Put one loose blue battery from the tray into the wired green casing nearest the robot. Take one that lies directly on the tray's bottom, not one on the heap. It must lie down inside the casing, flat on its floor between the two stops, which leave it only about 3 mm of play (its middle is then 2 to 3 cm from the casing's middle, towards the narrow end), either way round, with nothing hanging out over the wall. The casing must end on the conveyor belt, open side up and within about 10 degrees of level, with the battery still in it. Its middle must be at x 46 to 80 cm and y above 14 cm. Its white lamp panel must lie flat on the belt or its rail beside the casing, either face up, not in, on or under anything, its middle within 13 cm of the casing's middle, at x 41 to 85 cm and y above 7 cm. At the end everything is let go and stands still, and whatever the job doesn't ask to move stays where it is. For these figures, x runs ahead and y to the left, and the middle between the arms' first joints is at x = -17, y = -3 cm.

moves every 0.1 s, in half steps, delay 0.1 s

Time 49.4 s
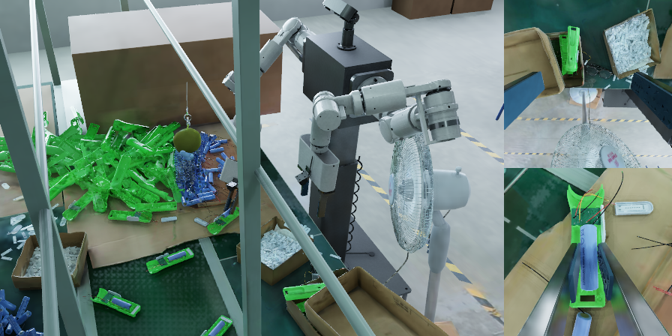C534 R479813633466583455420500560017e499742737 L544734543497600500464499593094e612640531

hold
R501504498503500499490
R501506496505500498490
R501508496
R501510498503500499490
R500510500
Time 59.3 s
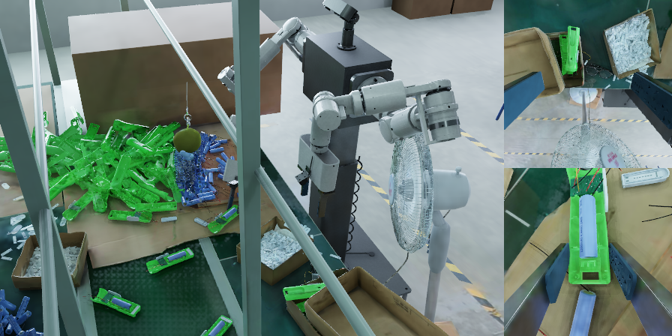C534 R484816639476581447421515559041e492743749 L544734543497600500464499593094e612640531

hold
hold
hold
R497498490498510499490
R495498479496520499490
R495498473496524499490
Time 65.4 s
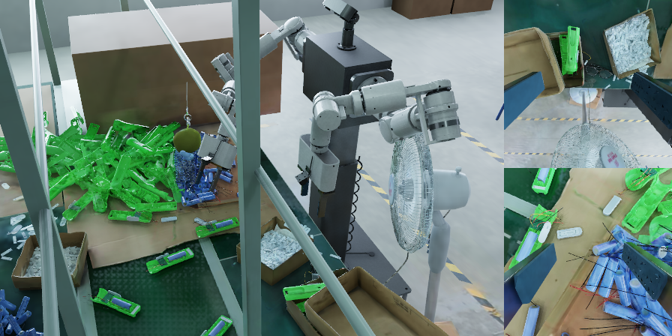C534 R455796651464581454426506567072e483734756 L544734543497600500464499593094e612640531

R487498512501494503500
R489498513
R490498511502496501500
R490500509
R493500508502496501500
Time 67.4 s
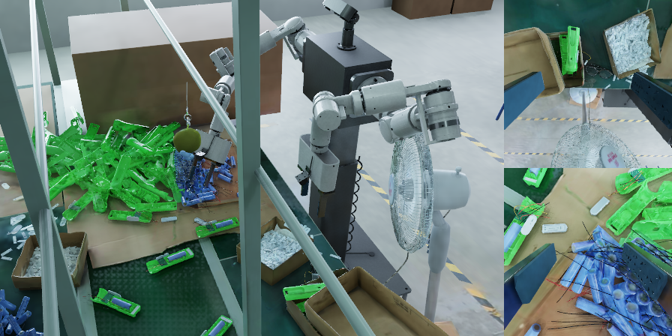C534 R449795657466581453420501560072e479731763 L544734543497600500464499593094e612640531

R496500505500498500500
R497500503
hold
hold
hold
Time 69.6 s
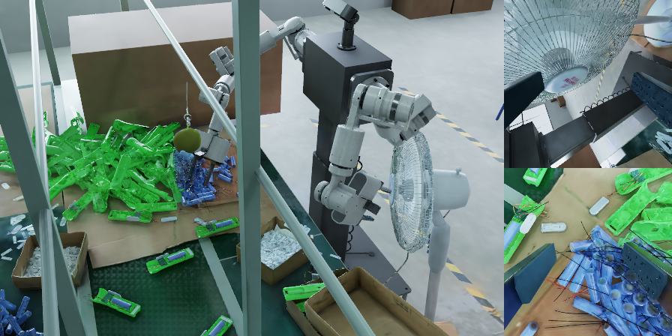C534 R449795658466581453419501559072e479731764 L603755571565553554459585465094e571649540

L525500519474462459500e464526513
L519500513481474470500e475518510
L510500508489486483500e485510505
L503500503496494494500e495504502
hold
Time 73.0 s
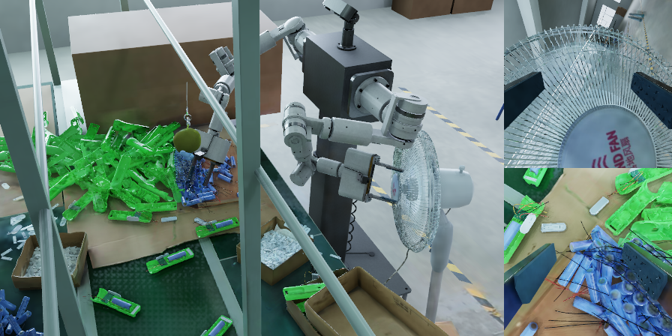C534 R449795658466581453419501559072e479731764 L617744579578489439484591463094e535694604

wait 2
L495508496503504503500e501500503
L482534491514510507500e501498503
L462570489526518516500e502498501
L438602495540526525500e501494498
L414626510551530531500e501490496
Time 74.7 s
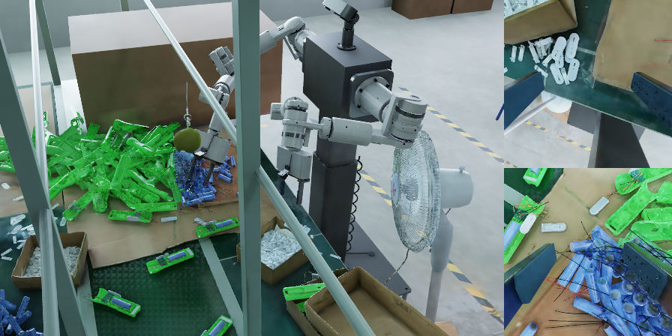C534 R449795658466581453419501559072e479731764 L534799638490596475444515581094e535688600

L450478559516506514500e501500498
L481492523507502505500e501500498
L496498505
hold
hold
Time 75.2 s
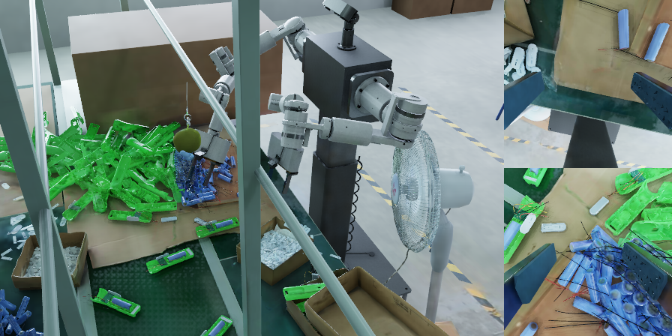C534 R449795658466581453419501559072e479731764 L525795649481597486446501584094e536687599

hold
L489504494499500504500e499500502
L459516477495498513500e501502504
L424530456491496526500e499504508
L399534439490498535500e499506508
L386530432490500539500e499506508
L385524430490504539500e499508510
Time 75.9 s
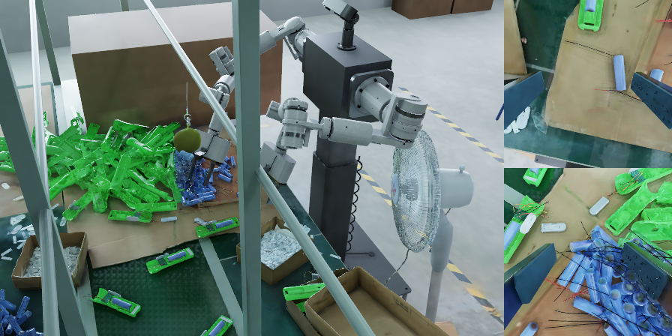C534 R449795658466581453419501559072e479731764 L507801639461590480444494583094e535688601

L395518437489508536500e499510510
L412512448492510529500e499510508
L437508463495510521500e499506504
L463504478496508511500e499504502
L486500491499504504500e500500500
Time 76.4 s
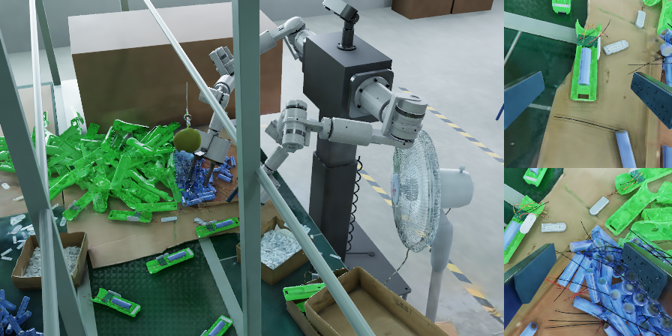C534 R449795658466581453419501559072e479731764 L484805625438575478453486587094e535690602

hold
hold
hold
hold
L500500500500500500466
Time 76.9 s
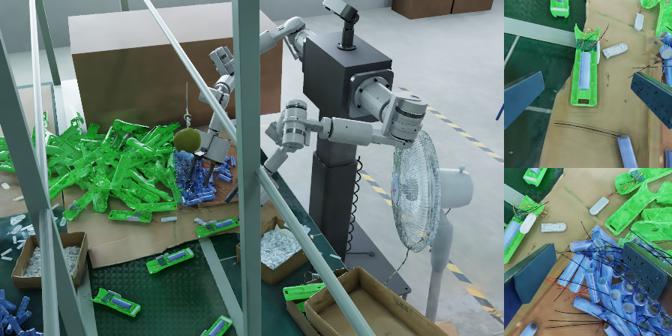C534 R449795658466581453419501559072e479731764 L483804624437574478454486587094e535690602

L499500502500500500466
L500500500500500500476
L502500501500500500489
L500500500500500500495
hold
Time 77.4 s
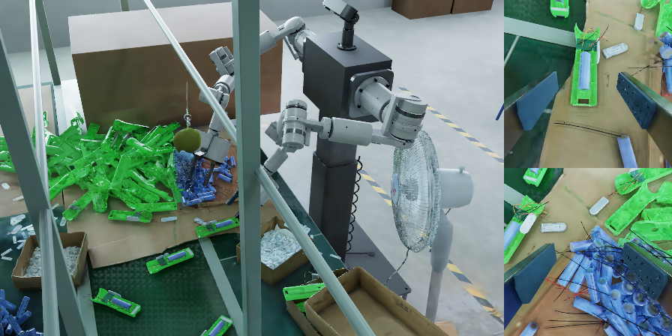C534 R449795658466581453419501559072e479731764 L483805624437574478454486587063e535690602

hold
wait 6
L499510502501502498500e499502502
L499534502505504493500e501504504
L499556502511506487500e500506506
L499564502514506486500e500508506
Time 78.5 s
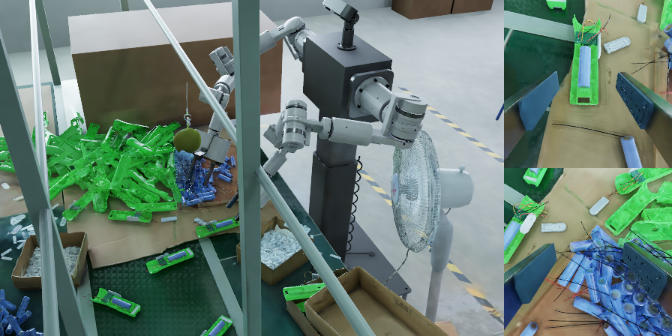C534 R449795658466581453419501559072e479731764 L483810625439577482455485588061e535690603

L502556501511506487500e500510506
L500536500507504492500e499506504
L500514500e499502502
hold
hold
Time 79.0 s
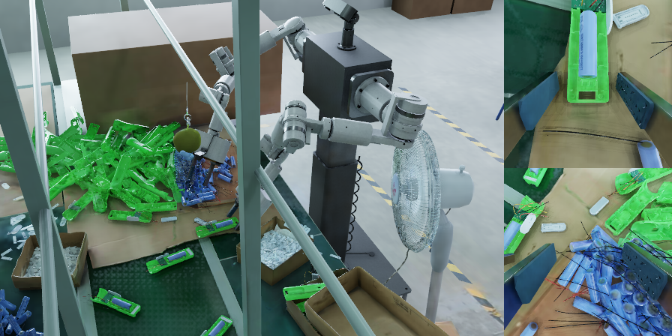C534 R449795658466581453419501559072e479731764 L483819625445583489457482588061e535692604

hold
hold
L500502500500500500460
L500500500500500500460
L502500501501500498460
L500500500500500500460
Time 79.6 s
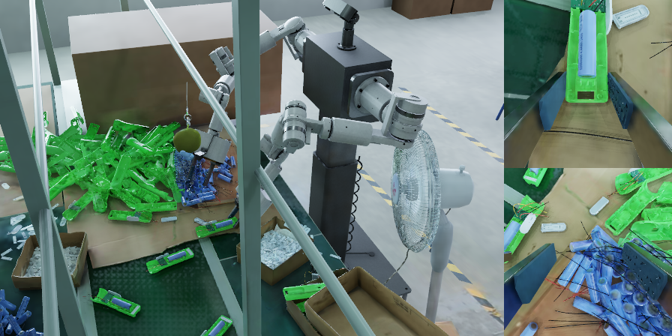C534 R449795658466581453419501559072e479731764 L483819625445583489457482588041e535692604

L500500500500500500460
L500500500500500500460
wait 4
L474486482496492505490e500500500
L429458448490478516490e501500498
L425452442490474518490e501500498
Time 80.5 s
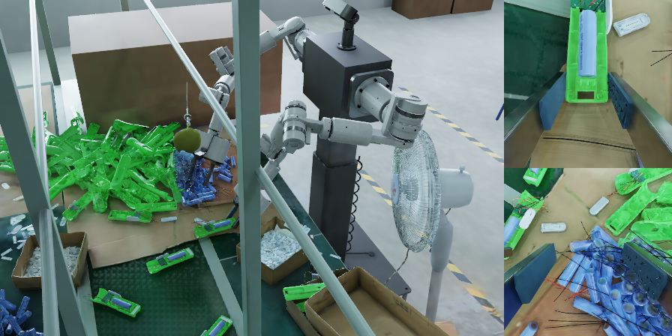C534 R449795658466581453419501559072e479731764 L479817622443581485453483587041e535692604

L466476471495486509490e500502500
L496496494
hold
hold
hold
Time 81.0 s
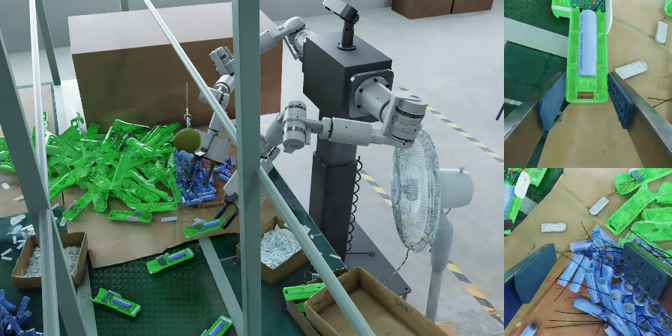C534 R449795658466581453419501559072e479731764 L472812616440576477447483583041e535692604

L493502483497498501490e499502502
L474510440493494502490e499506504
L452514390489490502490e499510504
L437506361485488505490e499514504
L433492360484488509490e499516504
L440482381488492511490e499514504
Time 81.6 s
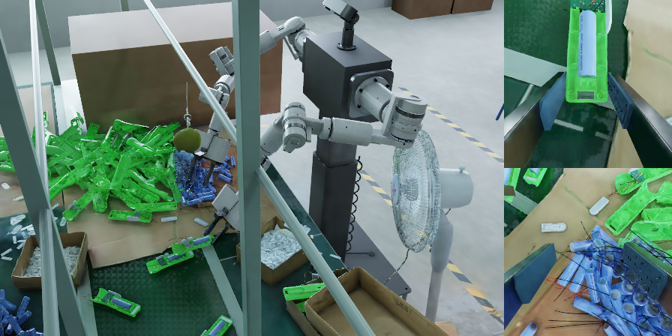C534 R449795658466581453419501559072e479731764 L461814592439572466441489580041e535694605

L461484425494496506490e499508502
L483492471e500502500
L496498494
hold
hold
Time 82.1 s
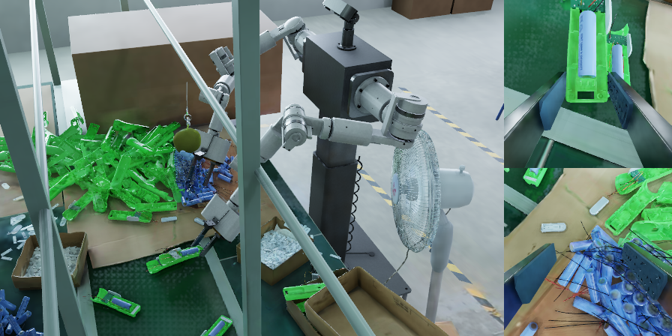C534 R449795658466581453419501559072e479731764 L454811579438568461439490579041e534696605

hold
L501504498e499502502
L500516494503506497490e499504502
L501528485507510492490e500506500
L501534479508512488490e498508499
L504536478511512487490e498512499
L504530478515514488490e499512497
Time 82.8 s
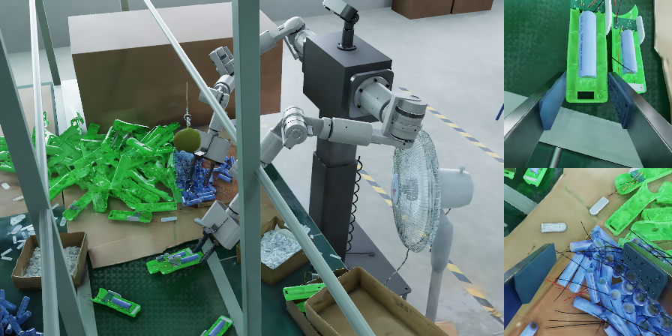C534 R449795658466581453419501559072e479731764 L455818576440574469445489583041e534697605

L503522480514514490490e497512497
L504514482512514491490e498510495
L506510489507514492490e499508502
L500500500500500500490
L500500500500500500490
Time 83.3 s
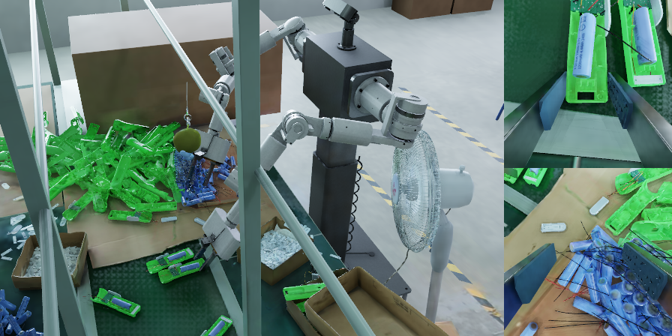C534 R449795658466581453419501559072e479731764 L455822572443580482452485586041e534700605

L505504517499508496490
L501496504
L500496513
L500498511
L501500504e497492484
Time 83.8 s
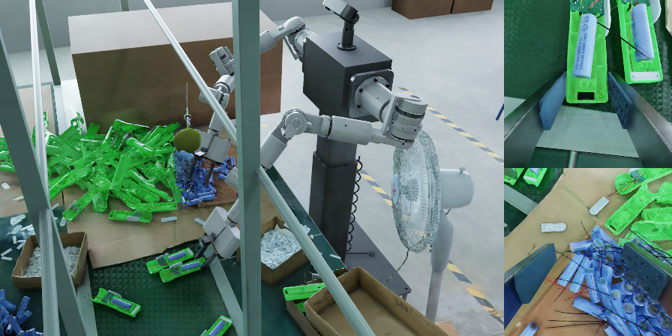C534 R449795658466581453419501559072e479731764 L456822575444581483453486587041e534700609

Le497492480
hold
hold
hold
hold
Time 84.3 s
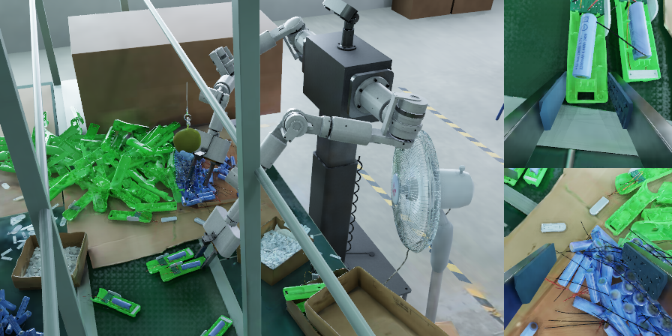C534 R449795658466581453419501559072e479731764 L456822575444581483453486587041e534699607

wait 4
L500500500500500500514
L500500500500500500513
L500500500500500500511
hold
hold
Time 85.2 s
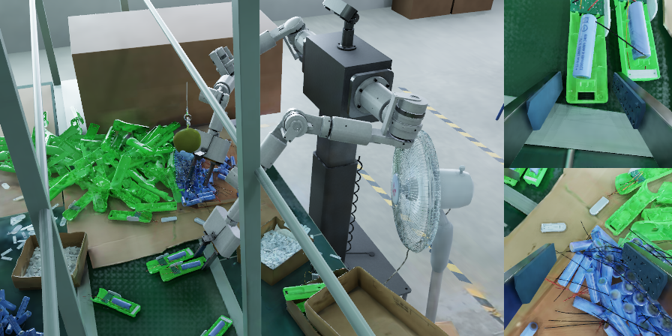C534 R449795658466581453419501559072e479731764 L456822575444581483453486587053e534699607

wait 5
L498498499e500498494
L498496499490502503500e499496496
L498490499481504506500e500494500
L497484501476504507500e502494507
L499478502471504505500e501494509
L502472505471500505500e502492505
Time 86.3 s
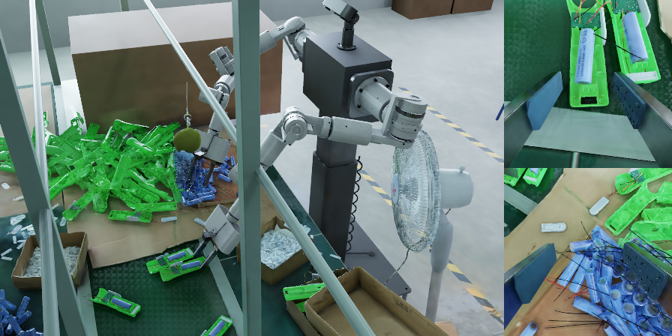C534 R449795658466581453419501559072e479731764 L456819575441576473456498590053e534698606

L507466505471500505500e501492503
L509466505473502503500e502492501
L507470505478502503500e502496501
L503480503487500502500e502498501
L501492504e500498500
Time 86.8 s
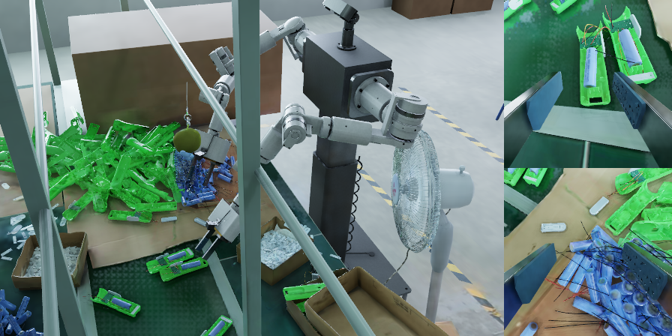C534 R449795658466581453419501559072e479731764 L458811575439566456457519588053e535696607

hold
hold
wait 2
Le500500500
L496502505503498499500e500500500
L492504510507496498500e500500500
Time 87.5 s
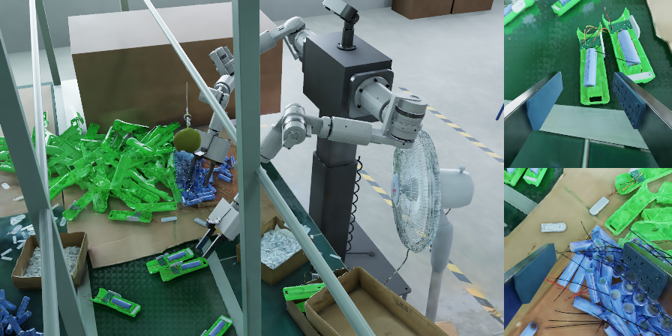C534 R449795658466581453419501559072e479731764 L458811576439565455457520588053e535696607

L487504519510494497500e500498500
L481502529512494496500e500500500
L475502540516494497500e500500500
L468498548519496500500e500500500
L462492554521498501500e500500500
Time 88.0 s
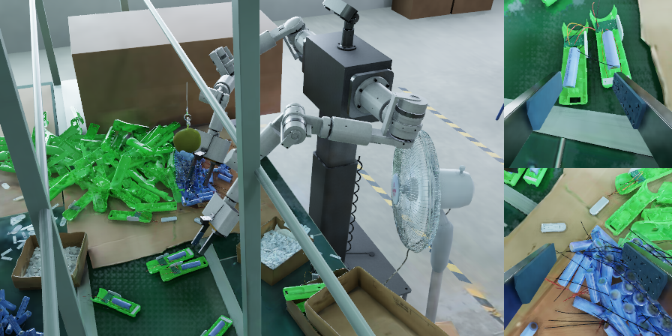C534 R449795658466581453419501559072e479731764 L453812583443572460454512588053e535696607

L457486555518500502500e500500500
L459482549518500504500e500502500
L467484539513500505500e500500500
L479490524508500503500e500502500
L492496510e500502500
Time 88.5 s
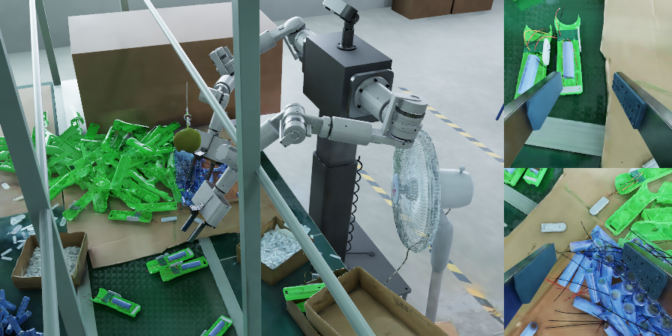C534 R449795658466581453419501559072e479731764 L443808595441575471454498589053e535696607

hold
hold
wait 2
L497502501e501500503
L494504506501506503500e499502502
L488506515501516503500e500500500
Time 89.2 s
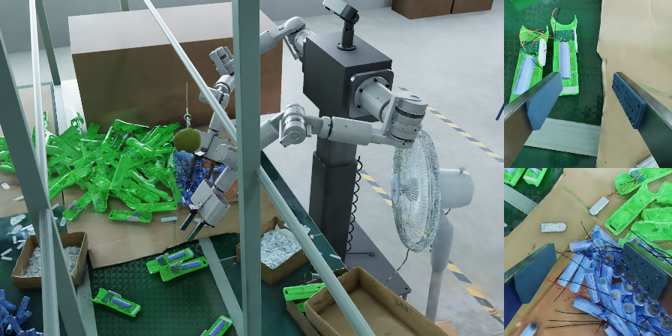C534 R449795658466581453419501559072e479731764 L442808597440575472455497589053e535696607

L486508523501524503500e500502500
L486510529502526505500e500504500
L485512535502532505500e500506500
L490512541502538505500e498506499
L495508543506538506500e498506499
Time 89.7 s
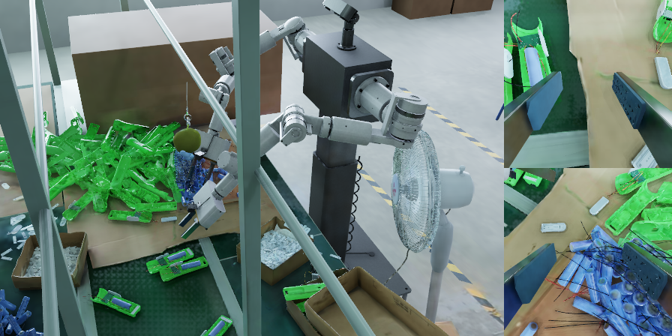C534 R449795658466581453419501559072e479731764 L439811605433573490479494598053e534697608

L504508544506540506500e500506500
L511506546504544508500e500508500
L518502546506540506500e498508499
L526498545507538505500e499506497
L532494541506538506500e499506497
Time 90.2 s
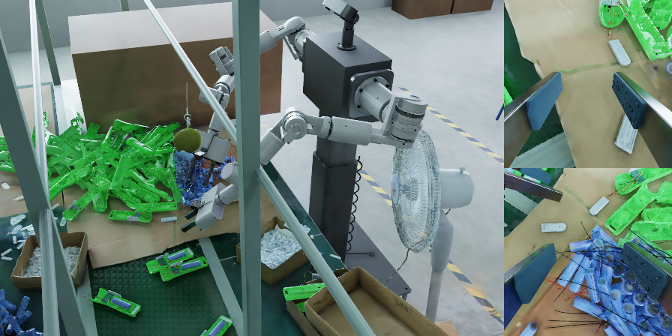C534 R449795658466581453419501559072e479731764 L441812616430568520517489598053e534699607

L536492536506534506500e499506497
L536490530507530505500e499506497
L534490525507526505500e499506497
L529490519505520504500e499504497
L523492512504514501500e500502500
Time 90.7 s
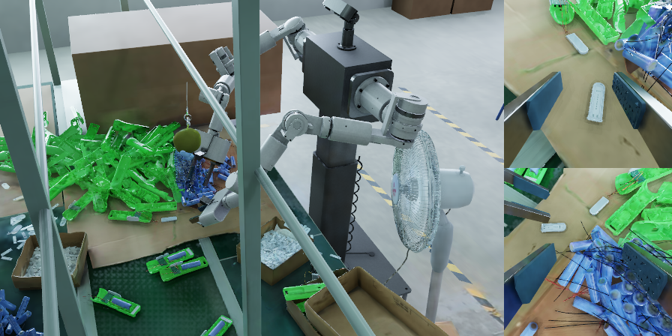C534 R449795658466581453419501559072e479731764 L450810625436563543544485588053e534700607

L514494509504508501500e500502500
L505498504e500502500
hold
hold
hold
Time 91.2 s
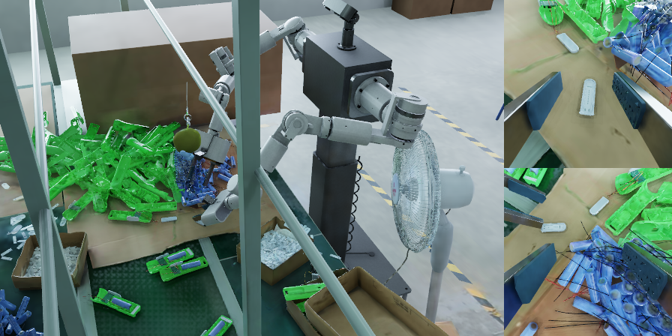C534 R449795658466581453419501559072e479731764 L452809626437562547549484586053e534701607

hold
L502506501498500499500e500498500
L504520501493496495500e501496503
L507534505487492489500e501492504
L508542507483490488500e501490503
L509540505481490489500e501492503
L508532503480490491500e501490503
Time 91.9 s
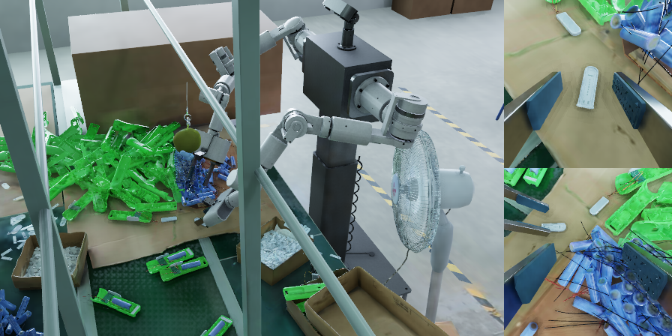C534 R449795658466581453419501559072e479731764 L454816627439571537542489590053e534699607

L504522501479492493500e501490503
L503514499483492494500e502492501
L501506498490496499500e500496500
Le500498500
hold
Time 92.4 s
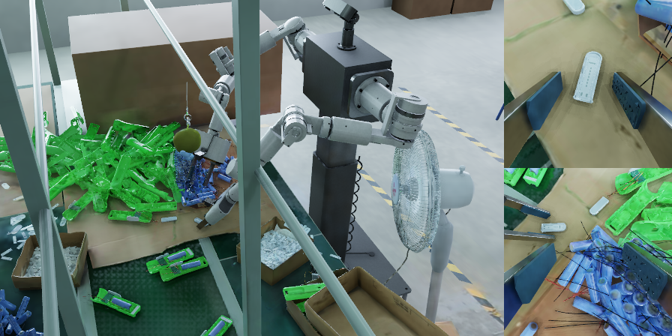C534 R449795658466581453419501559072e479731764 L455820627441577523537500593053e534698607

hold
hold
hold
L500500500500500500462
L500500500500500500462
L500500500500500500472
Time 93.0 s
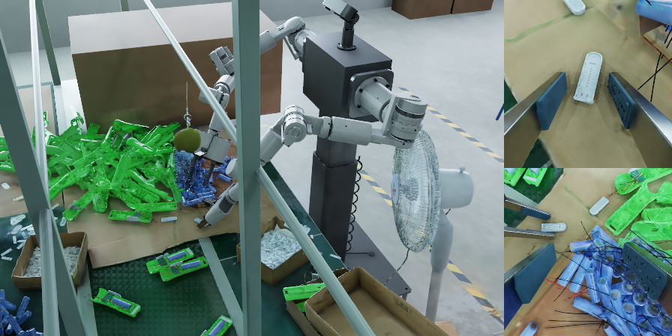C534 R449795658466581453419501559072e479731764 L454820627441577523537500593037e534698607

L500500500500500500485
L501500498500500500494
L500500500500500500495
L500500500500500500495
L500500500500500500505
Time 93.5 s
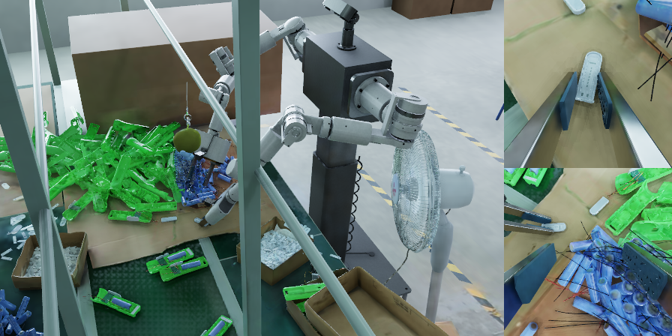C534 R449795658466581453419501559072e479731764 L455820627441577523537500593021e534698607

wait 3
L498498499502500501500e500500500
L488492498508502503500e500504500
L479482495514504507500e498510499
L475470493519506511500e499512497
L472462494519506513500e499512497
L474462495515508512500e499510497
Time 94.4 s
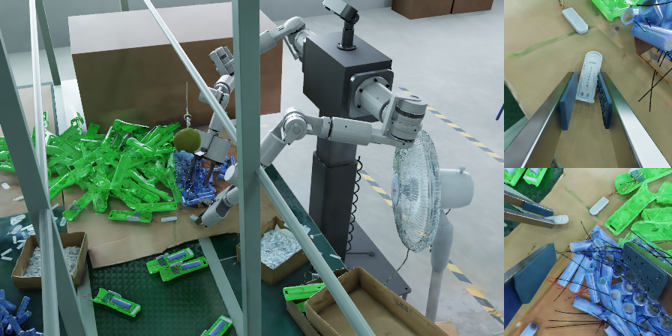C534 R449795658466581453419501559072e479731764 L450816626438571533540492591021e534699607

L484472497510506508500e499508497
L494488498e500504500
hold
hold
hold
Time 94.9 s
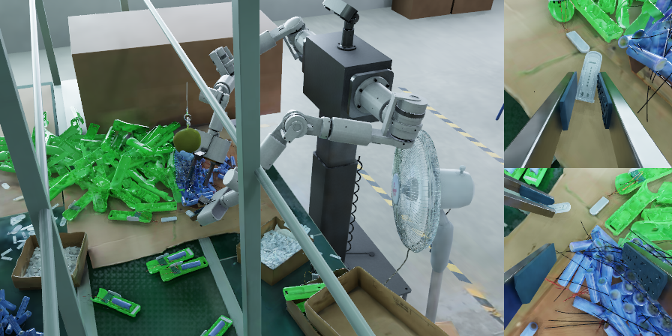C534 R449795658466581453419501559072e479731764 L447811626436566539543489590021e534701607

hold
L496500494500496500500e500500500
L486502480497490501500e500500500
L474502459493482502500e500500500
L466502439489474500500e500500500
L462502423489468500500e500500500
L465502407487462502500e500502500
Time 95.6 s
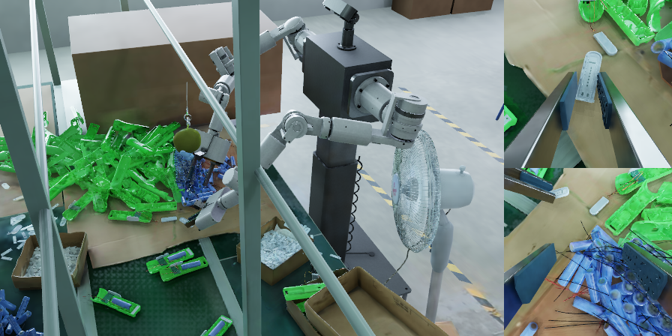C534 R449795658466581453419501559072e479731764 L442812615430567525528494596021e534701607

L473500395485456499500e500500500
L484500388486452497500e500498500
L498500387487450495500e500500500
L514498388487448493500e499500502
L529498394488450492500e501500503
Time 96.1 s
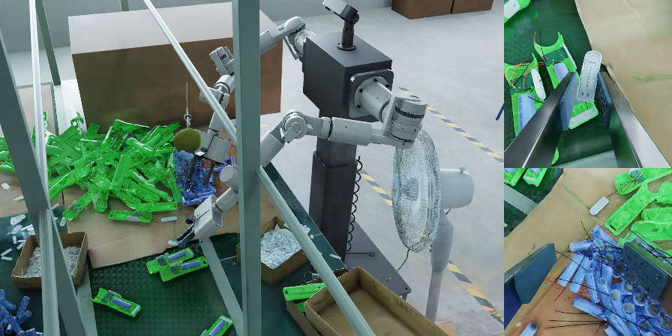C534 R449795658466581453419501559072e479731764 L438812586430570485486507599020e534701607

L542500405491452490500e500500500
L552502419493454491500e499500502
L555500435493460489500e499500502
L554500449495466490500e500500500
L549502462498470493500e500500500
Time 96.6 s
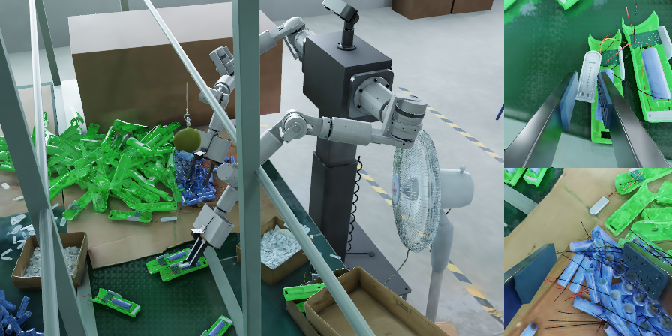C534 R449795658466581453419501559072e479731764 L451813564450573454449518584020e534700607

L538502475498480493500e500500500
L522500486498488495500e500500500
L508498494e500500500
hold
hold
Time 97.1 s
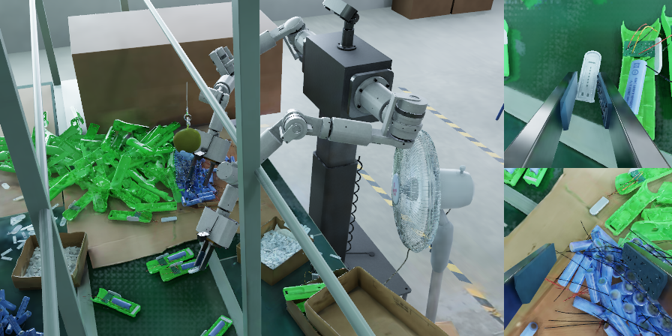C534 R449795658466581453419501559072e479731764 L457812560459574446439521576020e534700607

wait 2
L501510503504502499500e499500497
L507532509512504502500e499502496
L516548510517506506500e499504497
L518546504518506509500e499506497
L511530498516504510500e499504497
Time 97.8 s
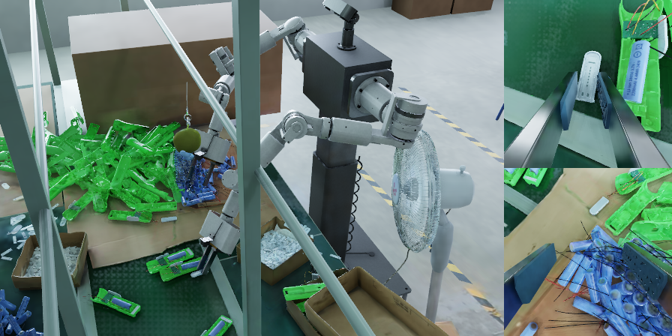C534 R449795658466581453419501559072e479731764 L459820562456577455441513580020e534701607

L506514496510502508500e499502497
L501504496e500502500
hold
hold
hold
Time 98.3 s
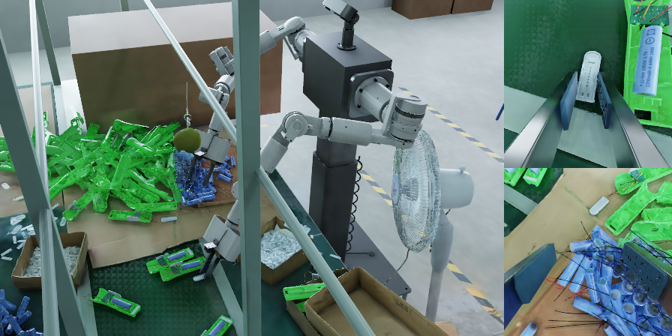C534 R449795658466581453419501559072e479731764 L461823561452578460442506581020e534701606

hold
L500500500500500500514
L500500500500500500512
L500500500500500500505
hold
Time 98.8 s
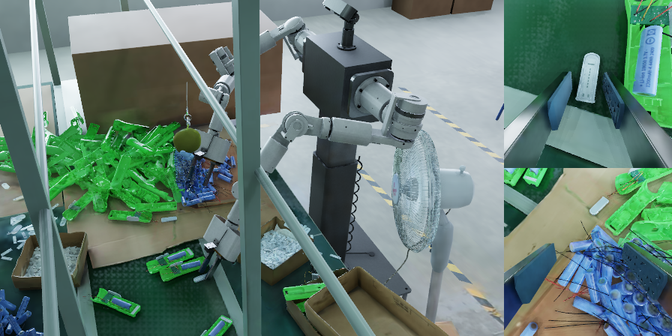C534 R449795658466581453419501559072e479731764 L461823561452578460442505581032e534701606

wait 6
L502500501498498499500e501502503
L504498499499494497500e501500503
L506494500496492492500e500498500
L508486494494484494500e500496500
L507470486489480496500e501496503
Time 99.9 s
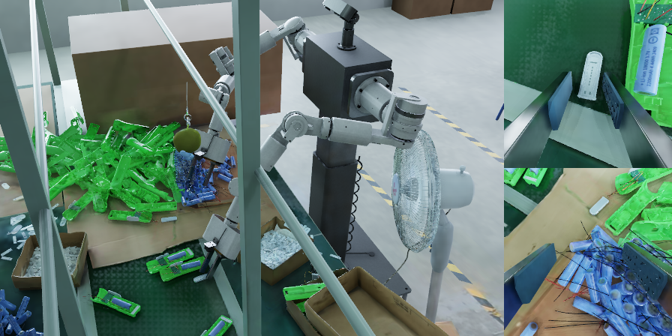C534 R449795658466581453419501559072e479731764 L462822561457579456438509578032e534701607

L504452476484476498500e501494503
L497434465482472504500e501494503
L494418458477472511500e502494501
L491404454476470515500e500494500
L487400457474472519500e502496501
